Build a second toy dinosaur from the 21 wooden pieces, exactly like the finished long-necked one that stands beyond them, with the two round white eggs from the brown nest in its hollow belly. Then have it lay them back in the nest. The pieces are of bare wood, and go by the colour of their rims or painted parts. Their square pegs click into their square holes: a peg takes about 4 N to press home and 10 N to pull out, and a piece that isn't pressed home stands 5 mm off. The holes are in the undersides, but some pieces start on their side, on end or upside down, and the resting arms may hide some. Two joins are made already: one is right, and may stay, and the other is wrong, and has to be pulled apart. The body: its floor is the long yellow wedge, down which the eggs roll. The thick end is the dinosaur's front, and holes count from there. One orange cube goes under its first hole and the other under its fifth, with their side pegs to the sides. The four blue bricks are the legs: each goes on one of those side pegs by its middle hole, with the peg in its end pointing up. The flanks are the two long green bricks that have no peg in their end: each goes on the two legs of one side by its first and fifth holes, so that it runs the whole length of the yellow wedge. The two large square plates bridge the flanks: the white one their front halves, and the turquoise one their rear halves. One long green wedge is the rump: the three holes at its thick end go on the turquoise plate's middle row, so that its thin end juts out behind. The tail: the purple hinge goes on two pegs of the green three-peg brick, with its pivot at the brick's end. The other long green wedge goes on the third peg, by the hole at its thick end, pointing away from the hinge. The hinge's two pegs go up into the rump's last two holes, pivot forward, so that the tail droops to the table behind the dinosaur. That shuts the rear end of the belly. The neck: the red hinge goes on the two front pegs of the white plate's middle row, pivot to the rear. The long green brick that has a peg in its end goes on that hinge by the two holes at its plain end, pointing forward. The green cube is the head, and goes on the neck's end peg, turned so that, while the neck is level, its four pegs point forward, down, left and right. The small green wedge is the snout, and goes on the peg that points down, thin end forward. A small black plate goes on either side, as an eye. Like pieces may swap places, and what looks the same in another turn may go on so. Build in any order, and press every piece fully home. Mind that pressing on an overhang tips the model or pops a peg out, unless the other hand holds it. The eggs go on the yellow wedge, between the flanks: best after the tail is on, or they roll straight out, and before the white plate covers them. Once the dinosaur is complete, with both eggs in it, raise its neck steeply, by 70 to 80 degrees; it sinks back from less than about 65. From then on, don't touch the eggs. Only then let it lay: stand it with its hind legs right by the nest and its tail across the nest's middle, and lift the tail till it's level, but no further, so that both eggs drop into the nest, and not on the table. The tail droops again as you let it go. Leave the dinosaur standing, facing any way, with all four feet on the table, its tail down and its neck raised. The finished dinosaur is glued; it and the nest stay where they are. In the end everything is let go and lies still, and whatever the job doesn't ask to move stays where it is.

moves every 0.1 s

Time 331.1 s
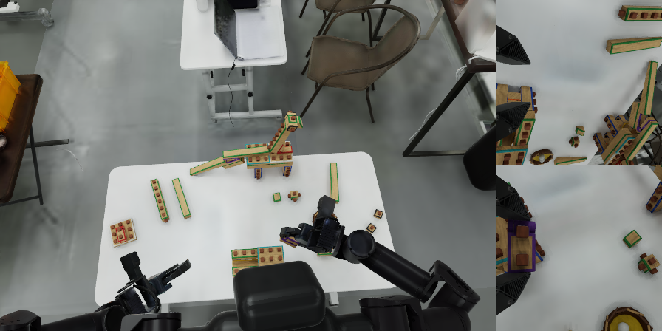C562 R536812340466592520586539468063e624741274 L444813319544571555578439515047e380697251

R527517501506495492490 L491492511495499509500
R527519500505495491490 L492493511496500509500
R531522502507495490490 L490495508493500511500
R527521500506495491490 L491493511495499510500
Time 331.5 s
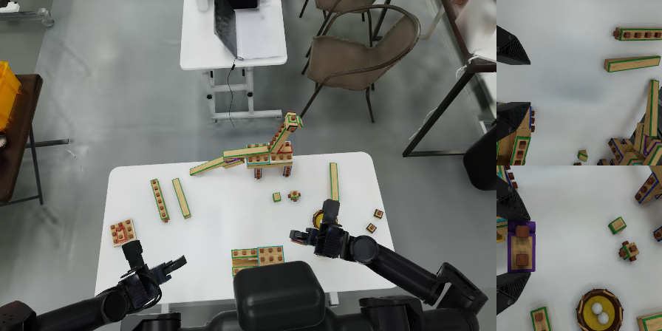C562 R546819343476593528593531479063e627737273 L440812321532582547586454522047e380693252

R528522498506495491490 L492492512496499509500
R530523500507494490490 L491494510494500510500
R529522499505495491490 L492493511495500509500
R528521500505495491490 L492493512495499509500
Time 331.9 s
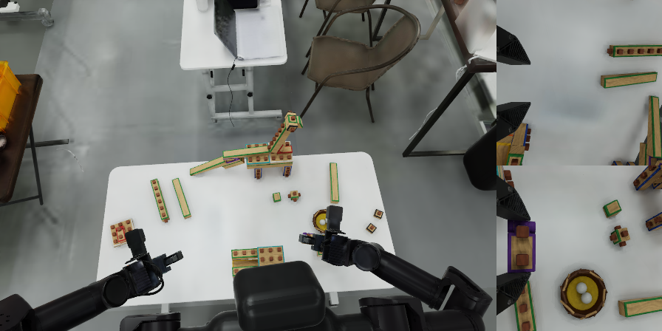C562 R558828344485592537598520490063e629735270 L435810325517591538592471527047e380694253

R530523501507494490490 L491494510494499511500
R528522499506495491490 L493493512495500509500
R525523498505496492490 L498495509498500504500
R523521499505496492490 L500497506
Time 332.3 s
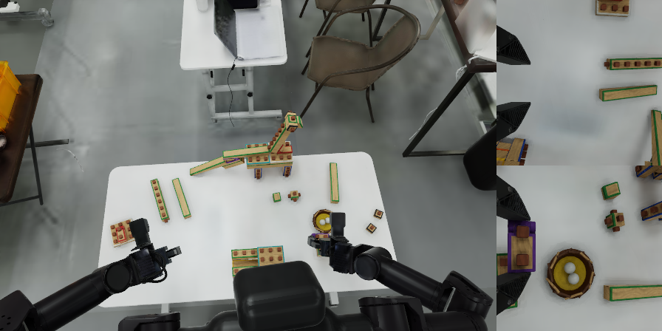C562 R568836346493589546600508499063e630735269 L432808327508594533594482529047e380698254

R520520498504497493490
R515517498503498495490
R511512498502498497490
R507511498
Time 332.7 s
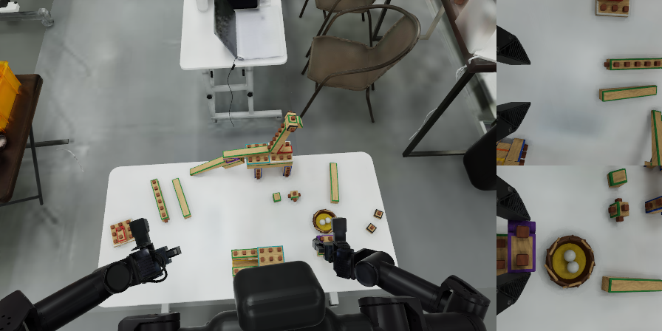C562 R573841346496587550600502503063e629736267 L432808327508594533594482529047e380698254

R505511499e496507495
R504511499500500499490e495508495
R503509499
R504508499501500499490
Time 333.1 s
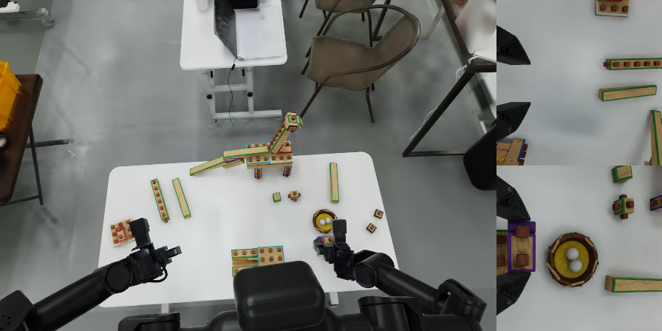C562 R574844346497587550600502504063e628738266 L432808327508594533594482529047e380698254

R504508500
R503510498
R502506498
R501503498
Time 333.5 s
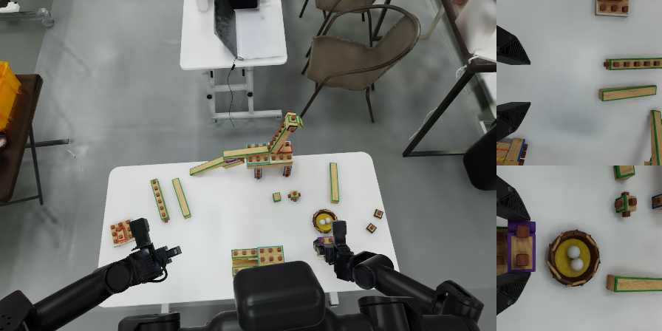C562 R575847346497586551600501504063e627740266 L432808328508594533594482529047e380698254

R501501499
R501501499
R502501499
R502501499
R502501499
R502501499
R502501499
R502501499
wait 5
R500500495499500499490
R500501491
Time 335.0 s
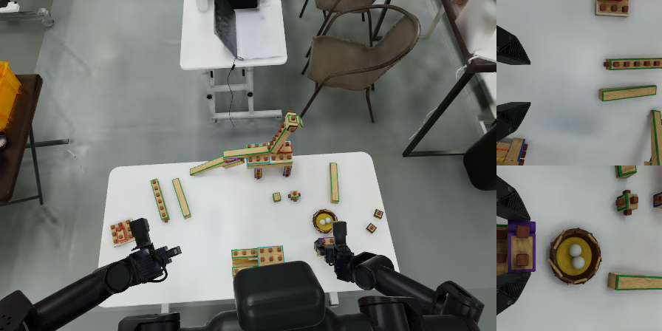C562 R575847345498586550600500504063e627739266 L432808328508594533594482529047e380698254

R499501489
R500501489
R500501493499500500490
R500502493
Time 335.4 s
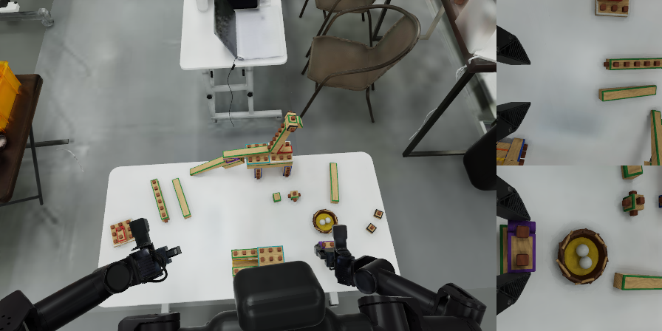C562 R575847342498587550600500504063e628739264 L432808328508594533594482529047e380698254

R500502493
R500502491499500499490
R500501494
R499501497
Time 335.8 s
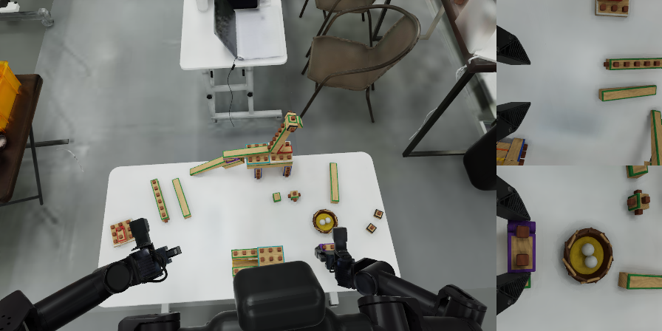C562 R576848340499587549600500503063e628738264 L432808328508594533594482529047e380698254

hold
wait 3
R499501499499500501490
R499502499
hold
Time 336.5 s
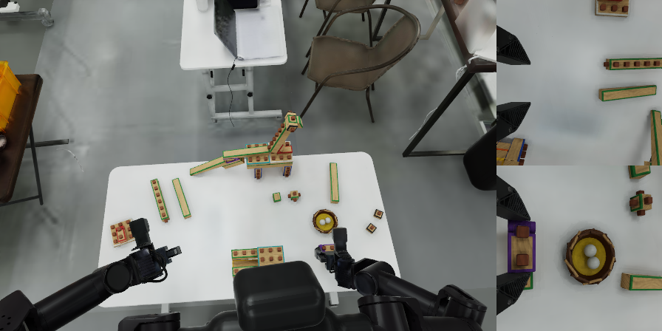C562 R575848339498588548600500504063e628738264 L432808328508594533594482529047e380698254

R500502501
R500500500
R500500500
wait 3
R501499501
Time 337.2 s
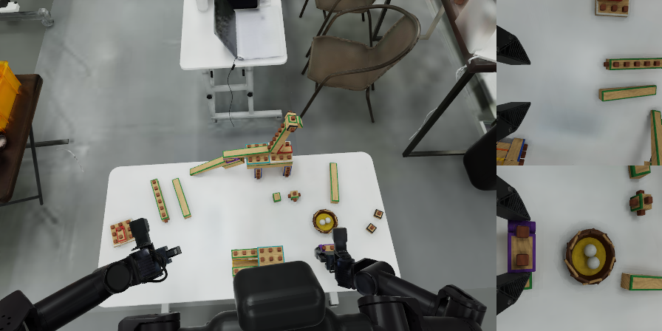C562 R575849339498588548600500504063e628738264 L432808328508594533594482529047e380698254

R501500500
hold
R501500501
R502500501
R502500502
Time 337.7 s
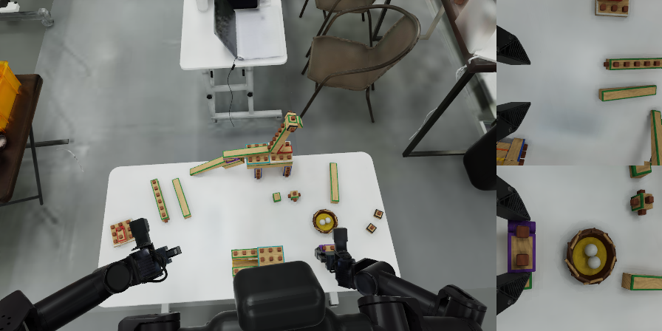C562 R576849339498588548600501504063e628738264 L432808328508594533594482529047e380698254

R501500503
R499500502
R497499502
R498499501
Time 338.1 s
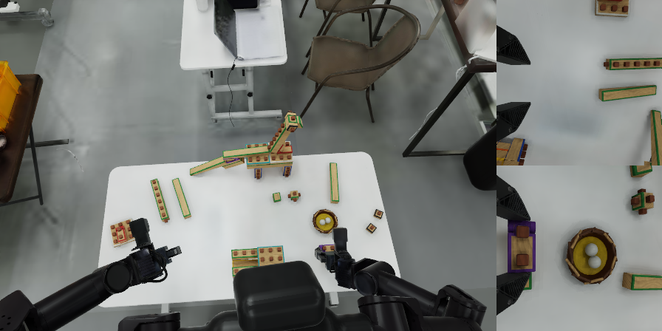C562 R576849339498588548600500503063e628739264 L432808328508594533594482529047e380698254

R498499499
R500499499
R501500498
R502500500
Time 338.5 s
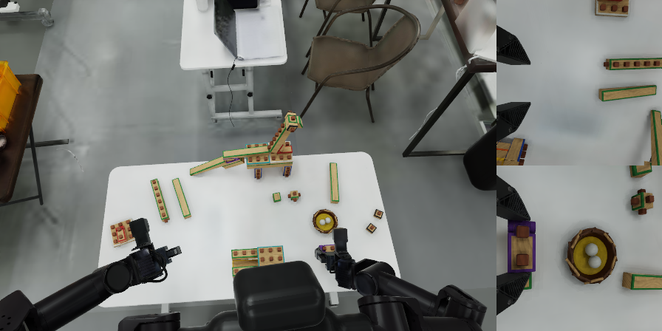C562 R576849339498588548600500503063e628738264 L432808328508594533594482529047e380698254

R502500501
R500501502
R499502502
R498501502
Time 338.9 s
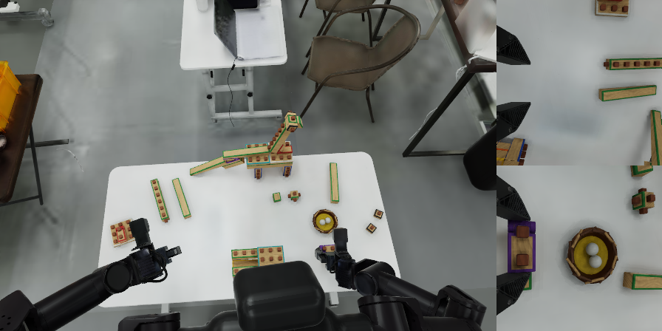C562 R576850339498588548600500503063e628739264 L432808328508594533594482529047e380698254

R499500502
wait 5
R500503499
R501506497
R501506496
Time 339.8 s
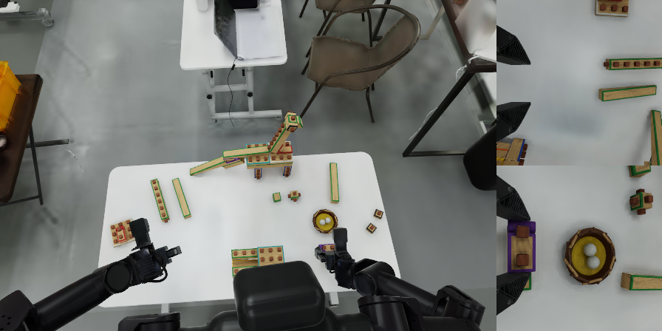C562 R576850340498587549600501504063e627739264 L432808328508594533594482529047e380698254

R501507494
R502507493
R502508492
R503508491
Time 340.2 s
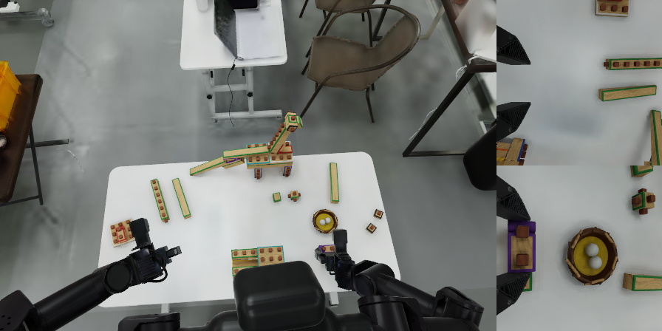C562 R576851339497587550600501504063e627740263 L432808328508594533594482529047e380698254

R503508491498500499490
R503509491
R500500500500500500490
hold
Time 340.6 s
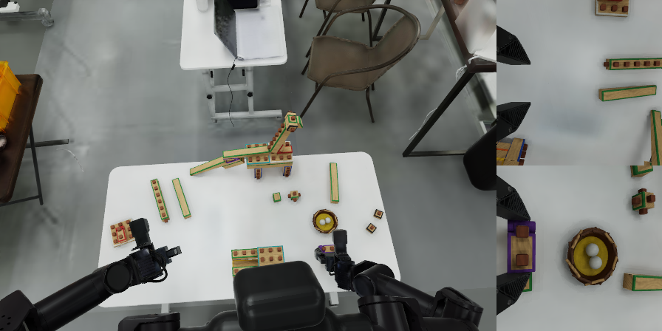C562 R576852339498587550600501504063e627740263 L432808328508594533594482529047e380698254

hold
hold
R500501499500500500517
R500501499500500500517
R500501499500500500515
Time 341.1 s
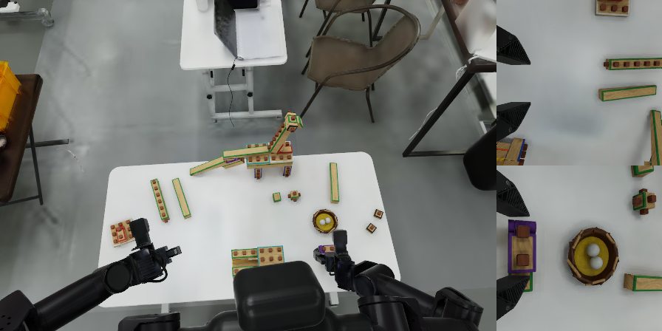C562 R576852339497587550600501504075e627740263 L432808328508594533594482529047e380698254

R500500500500500500507
hold
hold
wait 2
R501483491500499499500
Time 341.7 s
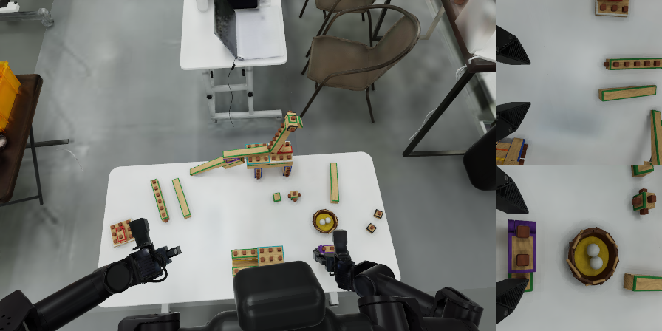C562 R576851338497587550600501504079e628739263 L432808328508594533594482529047e380698254

R501465483500498498500
R503467492500491495500
R505477504500485492500
R507483515500483490479
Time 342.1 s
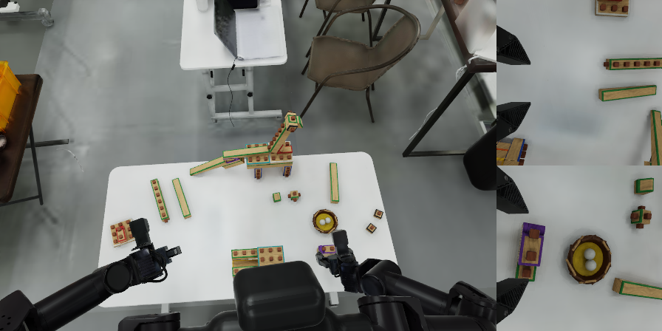C562 R577841335498587549599494516079e633731264 L432808328508594533594482529047e380698254

R505485517500483490479
R504487519501483490483
R503489518501483490493
R503491517501483490500
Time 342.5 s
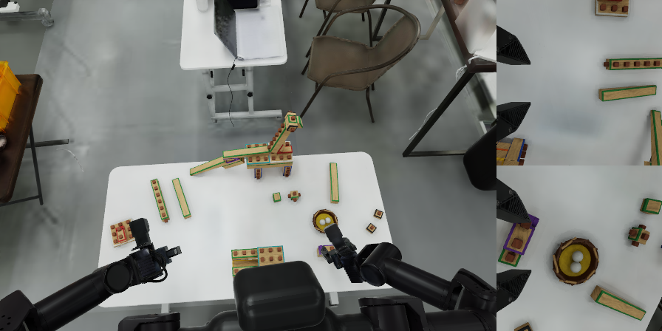C562 R578837340498588548589480540059e634729269 L432808328508594533594482529047e380698254

R503491518501483491500
R503493518500484491500
R503494518500484491500
R501496518501483491500
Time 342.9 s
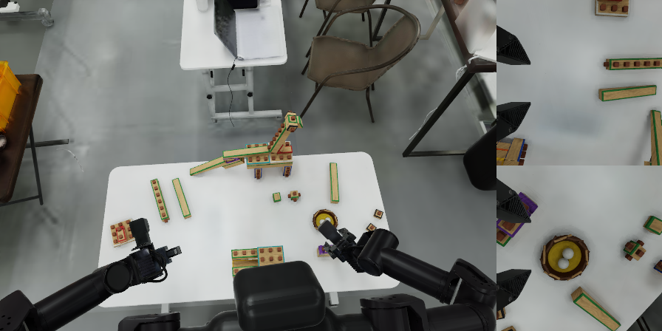C562 R580835346499588547573469560058e633728274 L432808328508594533594482529047e380698254

R502497517501483490500
R501498515500483491500
R501497516500483491500
R502497516500484490500
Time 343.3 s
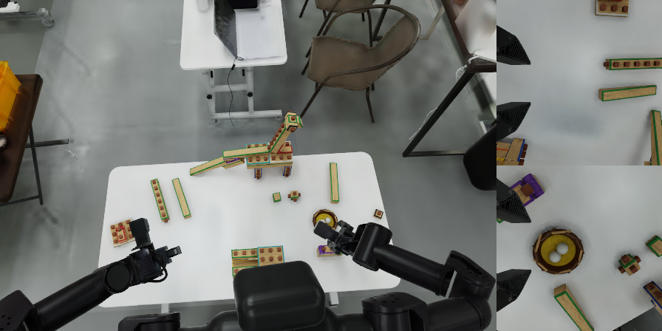C562 R582835352500588547548459578058e631728279 L432808328508594533594482529047e380698254

R502498516500484491500
R502498517500483491500
R504498516501483490500
R502498516501483490500
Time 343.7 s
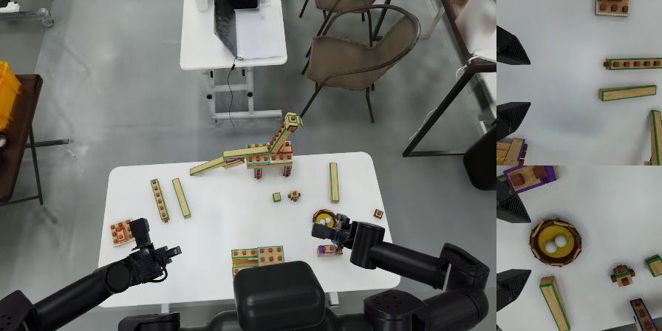C562 R583835358501588547521454586058e630727284 L432808328508594533594482529047e380698254

R502499515500483491500
R503499516500483491500
R504499516500484490500
R504499516500484490500
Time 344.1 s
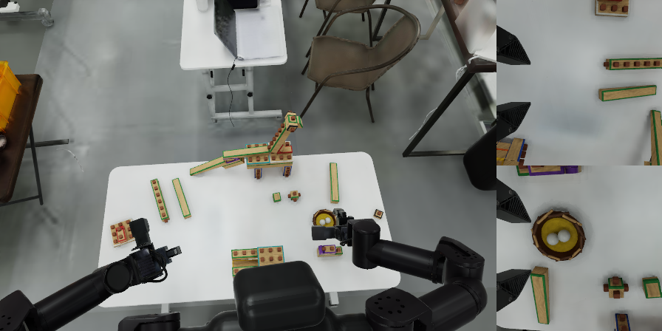C562 R584835364501588547493453588058e629725288 L432808328508594533594482529047e380698254

R503498516500483490500e498498506
R504498516500483490500e498498505
R503500514500484491500
R504500514500483490500
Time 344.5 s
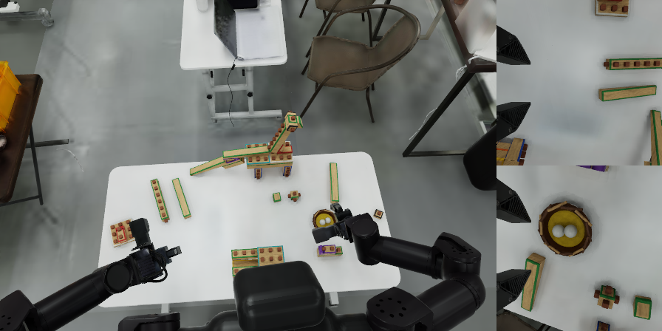C562 R585835369502588547468456584058e628724290 L432808328508594533594482529047e380698254

R505499515500483490500
R505499516500484490500
R505498517500484490500
R503499516500483491500
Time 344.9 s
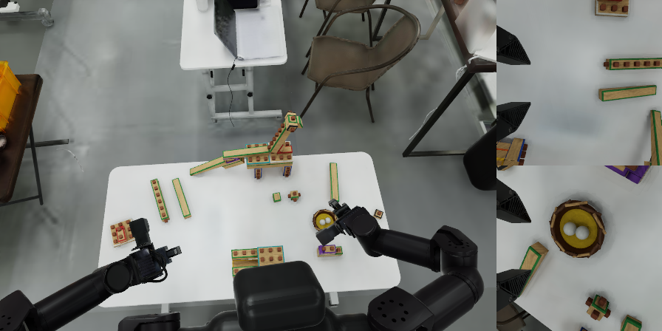C562 R587835374503588548440464571058e627722295 L432808328508594533594482529047e380698254

R504499516500483491500
R505501516500484490500
R505502517500484490500
R504505516500483490500
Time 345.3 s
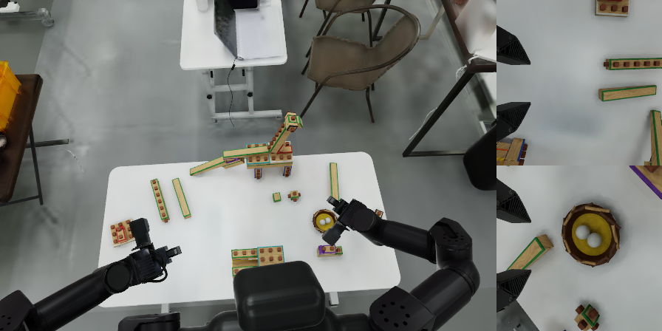C562 R588836380504588548420474554058e624721299 L432808328508594533594482529047e380698254

R505507517500483490500
R503509516500483490500
R503510516500483490500
R502511514500484491500e487507511
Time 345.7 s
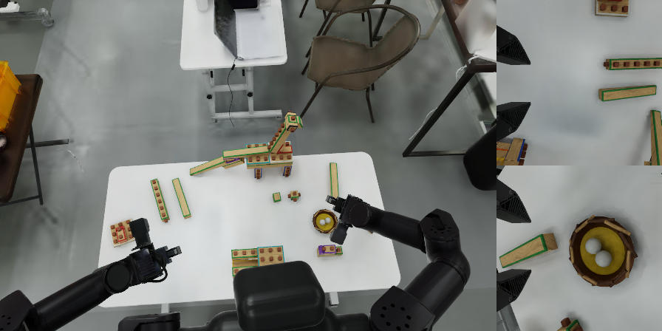C562 R590841386504587549406487532058e620721304 L432808328508594533594482529047e380698254

R502511513500487493500e488508509
R501511510500490495500
R500506505500495497500
R500505503500496497500
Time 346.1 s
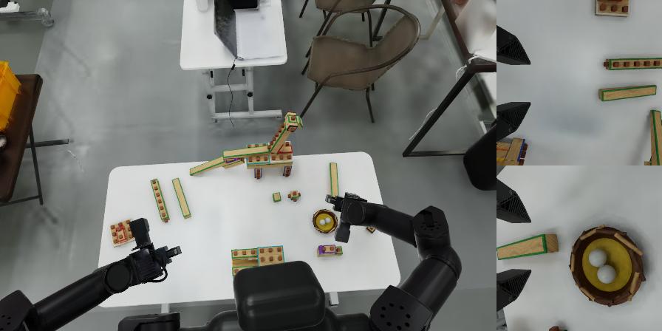C562 R591844389504587550403493521058e616724307 L432808328508594533594482529047e380698254

R500505505500495497500
R500506505500494497500
R500505505500494497500
R500505505500494497500
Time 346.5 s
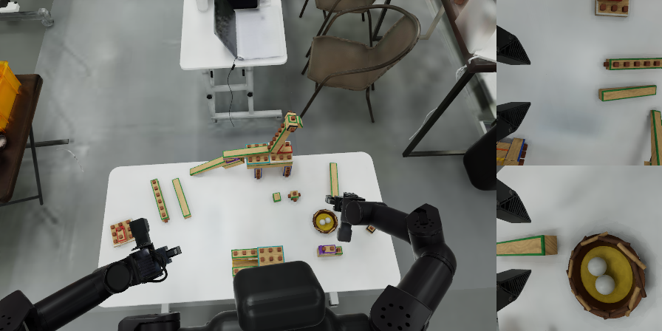C562 R591846390504586550401498513058e613725309 L432808328508594533594482529047e380698254

R500505505500494497500
R500503503500497498500
hold
hold
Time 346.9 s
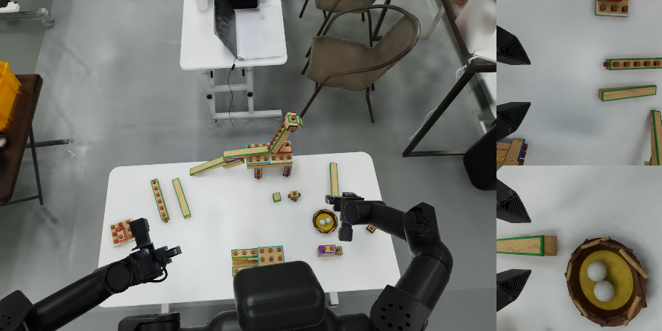C562 R591847391504586550400500509058e611726310 L432808328508594533594482529047e380698254

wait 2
R501509507
R502517513
R501521510
R500518506
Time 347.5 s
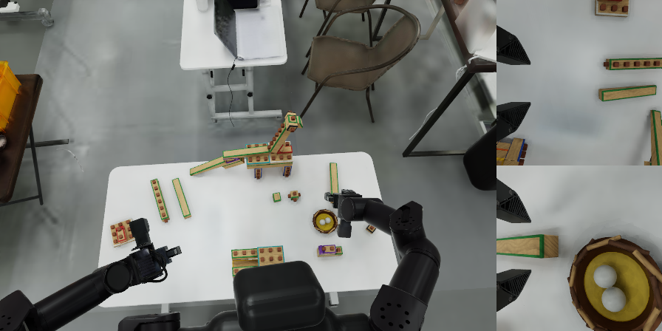C562 R592852396504586551400500509058e605730312 L432808328508594533594482529047e380698254

R500514503
R500512503
R500511502
R499509501
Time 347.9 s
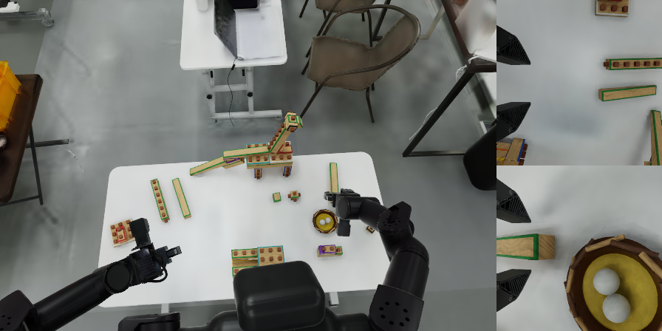C562 R592856399505586551400500509058e599734313 L432808328508594533594482529047e380698254

R499509500
R499509501
R499509501
R499507500
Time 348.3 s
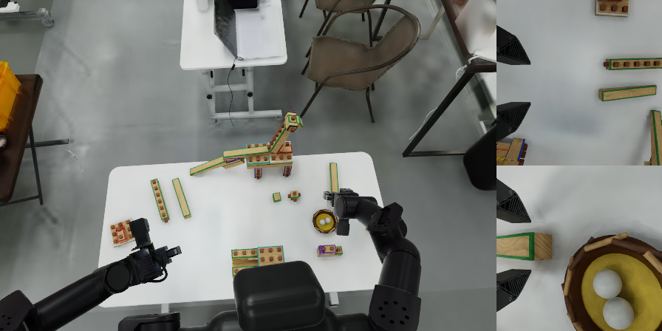C562 R592858400505586551400500509058e594736314 L432808328508594533594482529047e380698254

R499505498499500500460
R500503497499500500460
R499502498499500501460
R499502498499500501469
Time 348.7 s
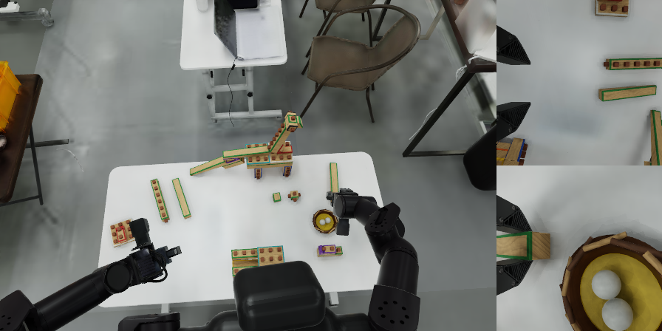C562 R592859400505586550400500509031e593737314 L432808328508594533594482529047e380698254

R499502498499500500470
R499502498500500500470
R499502498500500500470
R499502497
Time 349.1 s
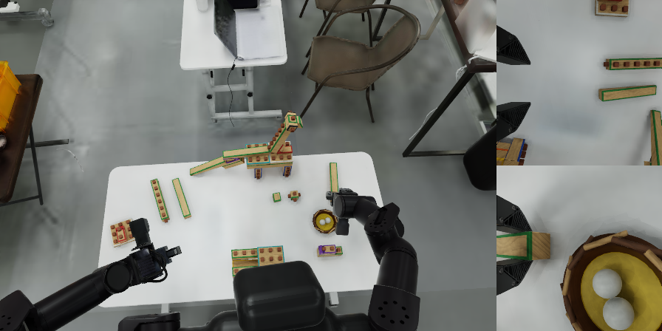C562 R592859400505586550400500509031e592737314 L432808328508594533594482529047e380698254

R500502497
R500502497
R500502497
R500502497
R500502497
R500502497
R500502497
R500502498
R500502498
R500502498
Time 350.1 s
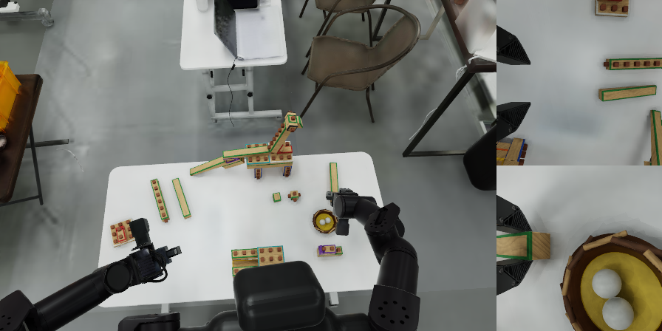C562 R592859400505586551400500509031e594736313 L432808328508594533594482529047e380698254

R500501498
R500490486499504500490
R499479475499509500490
R499476474501515502490
R499479478502518502490
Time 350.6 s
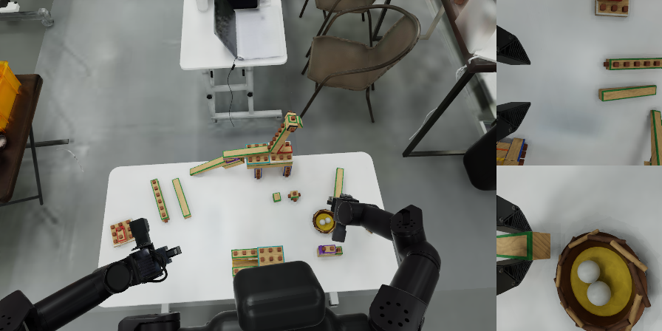C562 R593853390513586548403501525031e607731310 L432808328508594533594482529047e380698254

R498486475501519502490
R499489474500519501490
R499491475500519501490
R498491475501519501490
